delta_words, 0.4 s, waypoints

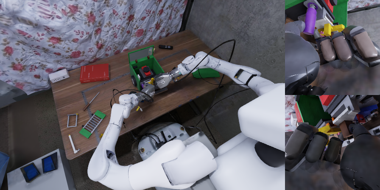R 106 851 605, -34 69 64, 89 2 46, 15, tips -59 -149 229, -60 -175 228, -25 -142 141, -5 -144 132, 11 -151 128. L 16 850 552, -27 50 82, 89 -19 40, 19, tips -68 150 214, -70 182 219, -35 149 126, -22 154 116, -3 163 109. Camera 963, 0 86 51, 100 0 0

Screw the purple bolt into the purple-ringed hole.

R away 1 tipaway 0 close 15t500500500i500500500l500500500 L left 1 up 4 away 1 tipleft 1 close 19t500500500
